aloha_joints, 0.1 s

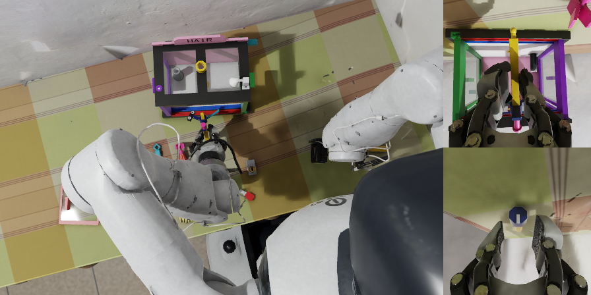R joints 24 -101 -75 -113 30 13 35, 207 -228 32, -12 -42 -90, 97 -26 -1, 40. L joints -19 -69 69 -128 103 -31 -62, 346 187 104, 67 -5 -74, 10 99 2, 10. Camera 209 171 1185, 8 -1 -100, -25 -97 -1
[-0.334, -1.202, 1.202, -2.232, 1.793, -0.543, -1.081, 0.08, 0.423, -1.755, -1.314, -1.973, 0.527, 0.231, 0.608, 0.34]

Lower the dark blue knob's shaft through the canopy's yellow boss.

[-0.334, -1.202, 1.202, -2.232, 1.793, -0.543, -1.081, 0.00, 0.394, -1.755, -1.321, -1.950, 0.523, 0.236, 0.605, 0.34]
